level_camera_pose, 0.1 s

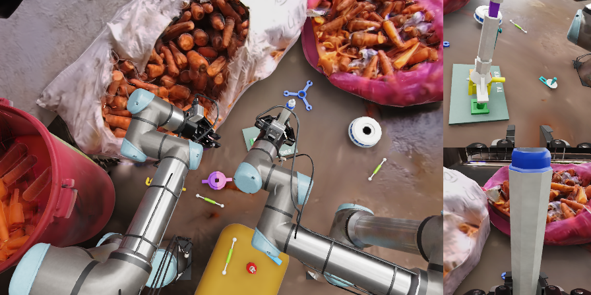R 200 968 331, 43 54 72, 85 1 -52, 26. L -16 1023 272, 70 69 -20, 1 -28 -96, 28. Camera 1265, 0 97 24, 100 0 0
R550742333543554572585501448026 L496756318570569480501472404028

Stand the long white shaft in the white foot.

R550744333543554572585501448000
